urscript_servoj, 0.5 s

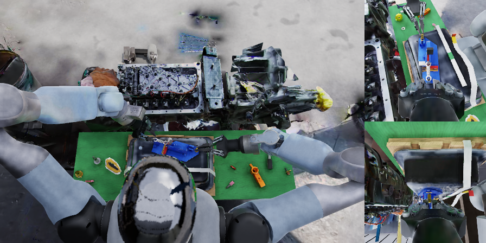R joints -132 -25 56 106 -118 -32 38, 314 -101 620, -3 92 -39, -100 -4 0, 9. L joints 100 57 -51 -118 -68 2 34, 336 87 656, -9 -42 -90, -97 26 -2, 24. Camera -28 -38 1726, 38 1 -92, 6 -100 1
servoj([-2.2973, -0.4394, 0.9800, 1.8491, -2.0637, -0.5638, 0.6700]) # right
rq_move(233) # right
servoj([1.7523, 0.9875, -0.8908, -2.0651, -1.1921, 0.0430, 0.5904]) # left
rq_move(196) # left

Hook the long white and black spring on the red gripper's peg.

servoj([-2.3418, -0.4231, 1.0308, 1.8437, -2.0873, -0.5537, 0.6682]) # right
rq_move(255) # right
